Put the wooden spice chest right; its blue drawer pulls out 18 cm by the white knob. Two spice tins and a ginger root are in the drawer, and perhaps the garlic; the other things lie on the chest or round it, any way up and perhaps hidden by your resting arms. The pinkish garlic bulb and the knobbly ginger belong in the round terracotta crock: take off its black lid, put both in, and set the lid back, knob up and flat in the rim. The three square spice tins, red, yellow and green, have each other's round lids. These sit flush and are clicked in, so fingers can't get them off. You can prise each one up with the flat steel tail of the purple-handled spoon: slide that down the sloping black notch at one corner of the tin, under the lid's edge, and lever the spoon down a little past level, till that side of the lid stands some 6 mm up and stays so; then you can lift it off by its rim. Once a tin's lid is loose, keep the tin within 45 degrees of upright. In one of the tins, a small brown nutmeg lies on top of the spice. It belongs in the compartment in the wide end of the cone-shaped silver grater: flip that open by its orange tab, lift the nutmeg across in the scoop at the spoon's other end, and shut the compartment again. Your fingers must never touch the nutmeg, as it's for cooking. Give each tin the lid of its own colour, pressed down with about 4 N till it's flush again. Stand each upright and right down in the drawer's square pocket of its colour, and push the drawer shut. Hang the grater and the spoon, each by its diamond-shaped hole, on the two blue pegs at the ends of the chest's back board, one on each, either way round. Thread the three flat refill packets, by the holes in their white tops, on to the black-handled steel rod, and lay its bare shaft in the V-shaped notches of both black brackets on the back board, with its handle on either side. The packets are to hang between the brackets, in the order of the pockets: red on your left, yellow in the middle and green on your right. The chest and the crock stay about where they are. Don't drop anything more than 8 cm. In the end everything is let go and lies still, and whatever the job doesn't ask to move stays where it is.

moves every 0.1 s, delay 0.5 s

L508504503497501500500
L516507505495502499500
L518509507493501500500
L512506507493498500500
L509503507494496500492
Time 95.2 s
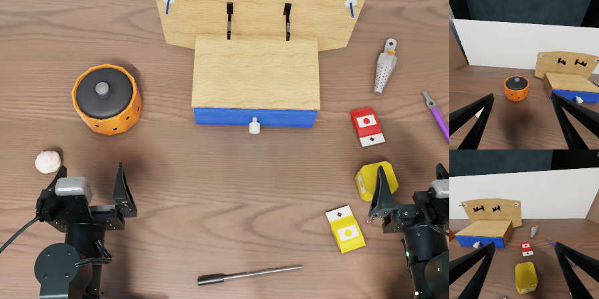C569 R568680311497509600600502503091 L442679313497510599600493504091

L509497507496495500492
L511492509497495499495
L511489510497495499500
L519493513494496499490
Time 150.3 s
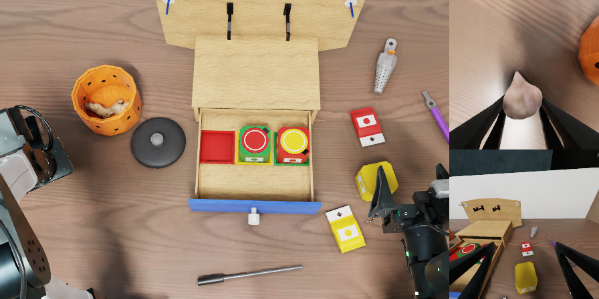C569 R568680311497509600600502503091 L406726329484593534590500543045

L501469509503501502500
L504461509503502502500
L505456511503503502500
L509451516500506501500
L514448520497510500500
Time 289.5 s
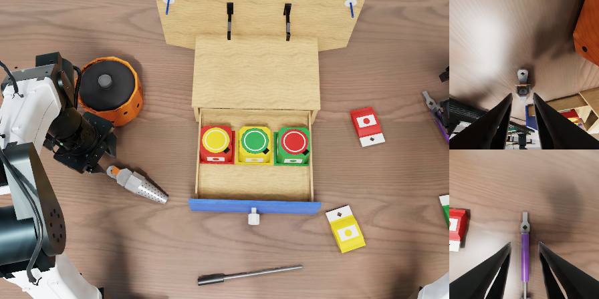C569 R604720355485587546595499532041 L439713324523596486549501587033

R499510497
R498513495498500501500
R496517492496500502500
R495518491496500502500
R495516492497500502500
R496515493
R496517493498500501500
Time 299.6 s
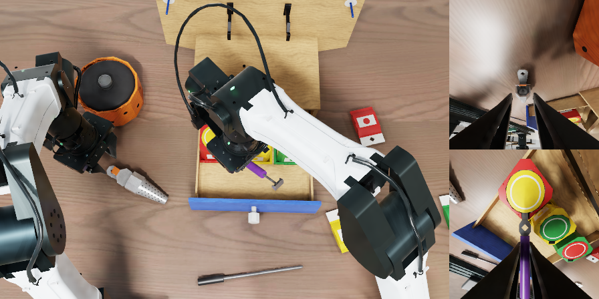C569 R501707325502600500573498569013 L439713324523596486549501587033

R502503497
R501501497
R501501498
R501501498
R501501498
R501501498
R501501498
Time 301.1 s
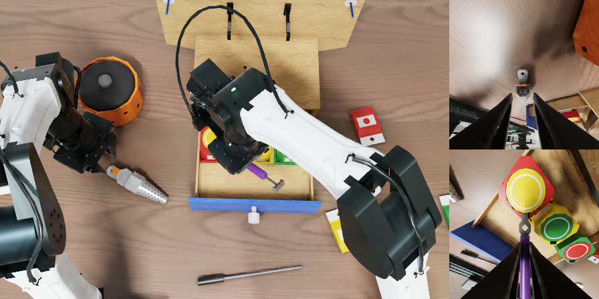C569 R501708325502600500572499569013 L439713324523596486549501587033

R508500500504499504490
R507501501506497505490
R508501501506497504490
R508501501506497504490
R508502501506497504490
R508502501506496504490
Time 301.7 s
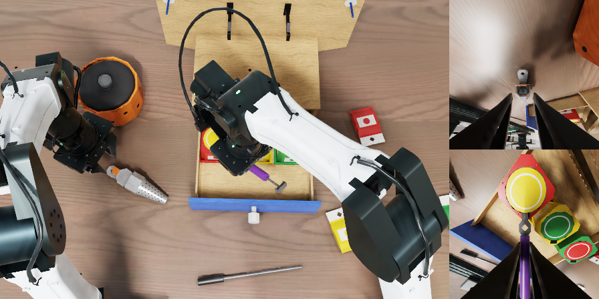C569 R502708324498600501572501569013 L439713324523596486549501587033

R508502501506496503490
R508502501505496503490
R508502501505495503490
R507502502506495504490
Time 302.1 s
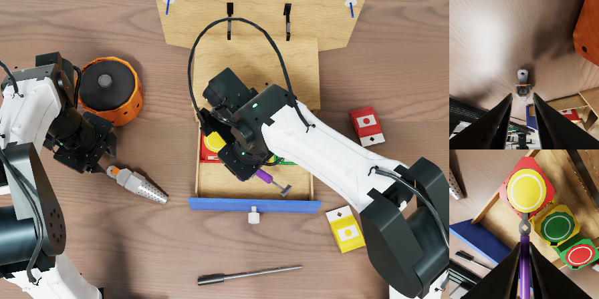C569 R503709324490599508569501572013 L439713324523596486549501587033

R507503502506495504490
R506503502506495504490
R506503502505495504490
R506503502505496504490
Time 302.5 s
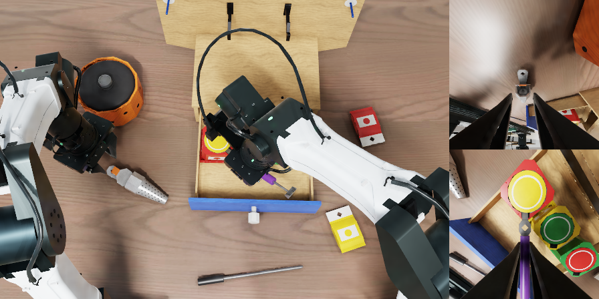C569 R504710324483598513566501576013 L439713324523596486549501587033

R505503502505496504490
R505503501506497504490
R504504501506498505490
R504504500505499505490
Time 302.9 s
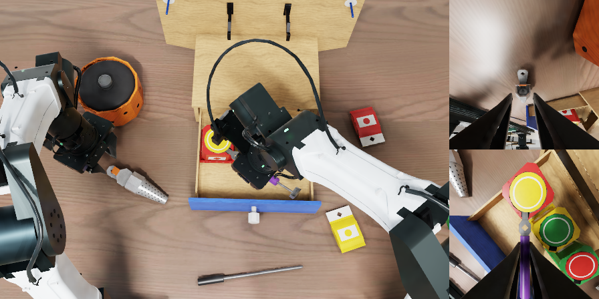C569 R505711324474595518561501579013 L439713324523596486549501587033

R504504500504500505490
R504504500504500505490
R504504500505501506490
R503504499505501506490
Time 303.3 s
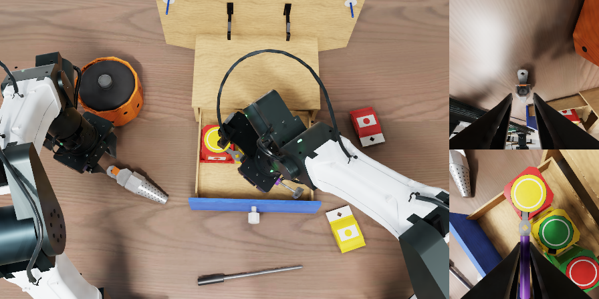C569 R505712324466591524558500581013 L439713324523596486549501587033

R503504498504501506490
R502503497503501505490
R501503496503500506490
R500502497502500504490
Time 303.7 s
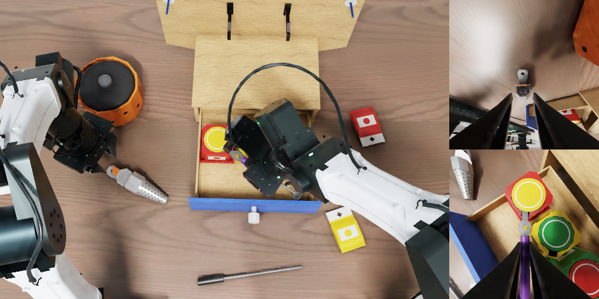C569 R505713324458586529557500582013 L439713324523596486549501587033

R500501497
R500501498
hold
hold
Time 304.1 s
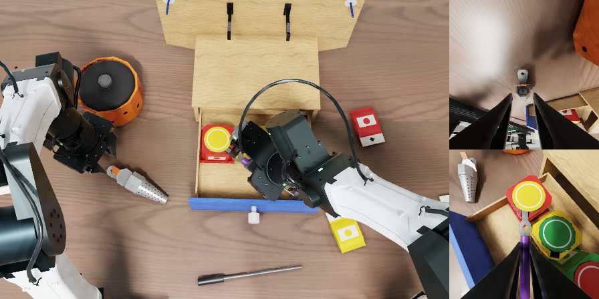C569 R505715324451580535557499582013 L439713324523596486549501587033

hold
hold
hold
hold
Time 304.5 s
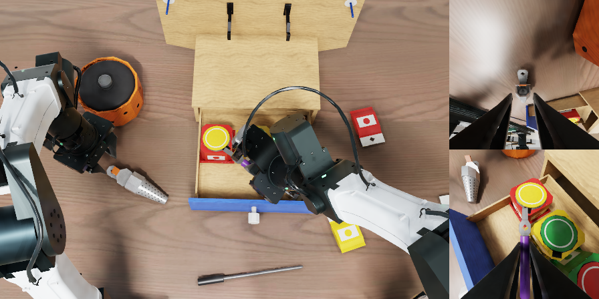C569 R505715324449579535556499583013 L439713324523596486549501587033

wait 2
R501498500
R501496500501500500490
R503494499
R505493498
R504484501503499501490
R503476503504499502490
R502472503504500502490
R501470502504500503490
R503474501500501500490
R505479500496503497490
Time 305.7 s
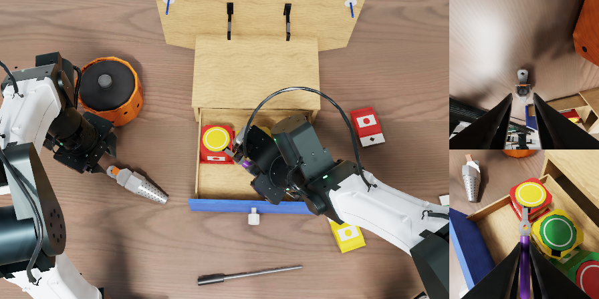C569 R506714323450579535556499583013 L439713324523596486549501587033

R508481500492505493490
R511480499489507489490
R517479500485509484490
R518473510487510480490
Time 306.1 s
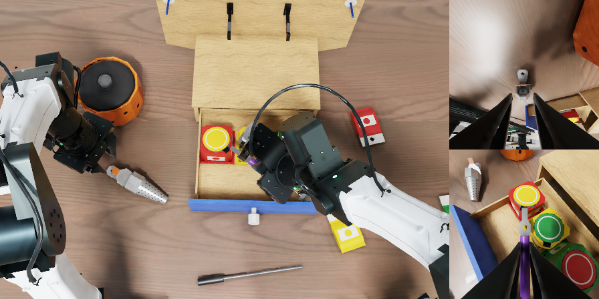C569 R509710323452580536556497582013 L439713324523596486549501587033

R514467523491510479490
R517470524491510477490
R512480524494508480490
R505487525499505485490
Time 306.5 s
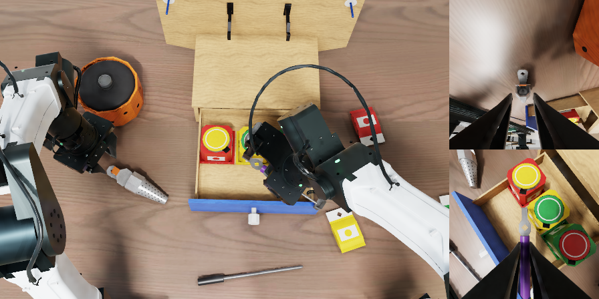C569 R516709317466592521560504580013 L439713324523596486549501587033

R497497526504503492490
R492504526506501496490
R492502523507500499490
R492497520507499500490
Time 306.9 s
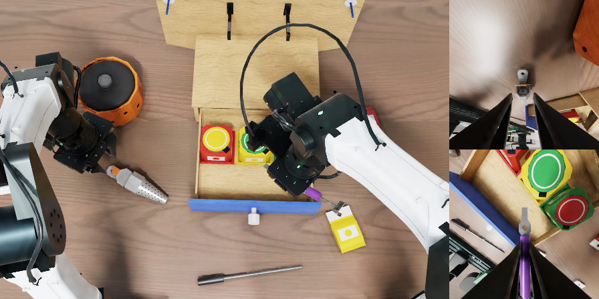C569 R523702314496600495569507572013 L439713324523596486549501587033

R491492520508499502490
R491492519508498502490
R491492519508498502490
R491492519508498502490
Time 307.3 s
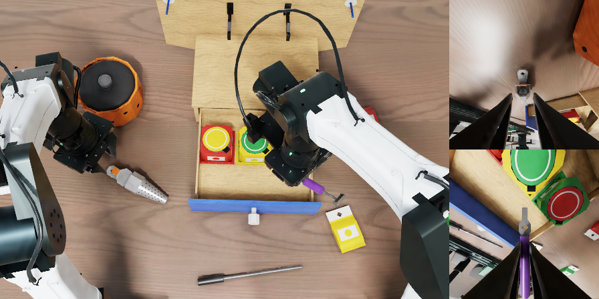C569 R525705316504599491572504569013 L439713324523596486549501587033

R494493514506498501490
R497496508503498500490
R498499504
R499500502
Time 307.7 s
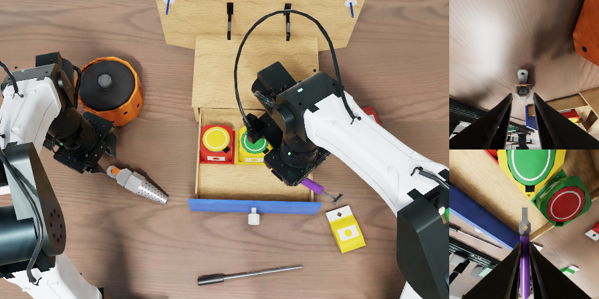C569 R524705318504600492573502568013 L439713324523596486549501587033

hold
hold
hold
R499501501
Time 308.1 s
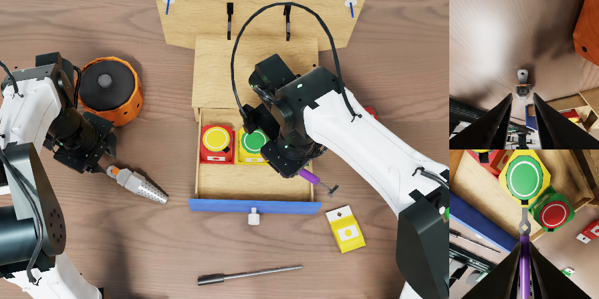C569 R523703321504600497573500569013 L439713324523596486549501587033

R498503501
R498505501
R498506500498500500490
R499506499
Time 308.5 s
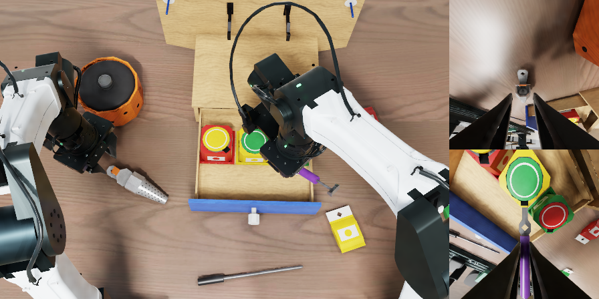C569 R523703321504600497572499570013 L439713324523596486549501587033

R499507500
R499504499
R499502499
R500501498
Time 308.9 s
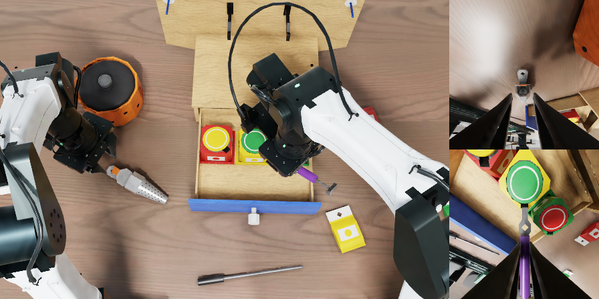C569 R522704322504600497572499570013 L439713324523596486549501587033

R500501498
R500501498
R500501498
R500501498
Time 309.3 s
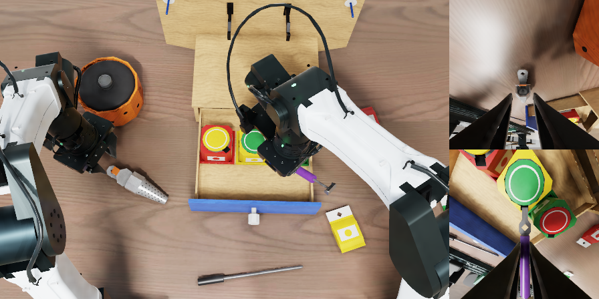C569 R522706322504600497571500570013 L439713324523596486549501587033

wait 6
R500502498498501500490
R501502497
R501502497
R501501498
R501501498
R501501498
R501501498
R501501498
hold
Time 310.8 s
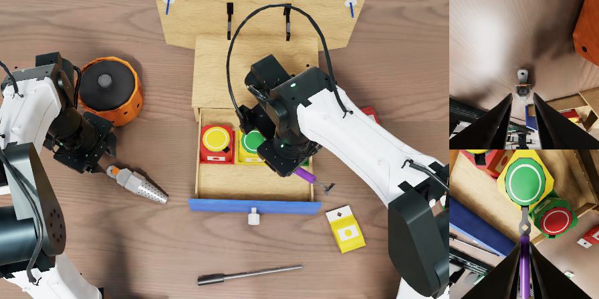C569 R522706322503600496572501570013 L439713324523596486549501587033

hold
R500502499500501499490
R500503500
R500505501
R499506502
R497506504
R496506505
R497505504
R498504503
R499504502
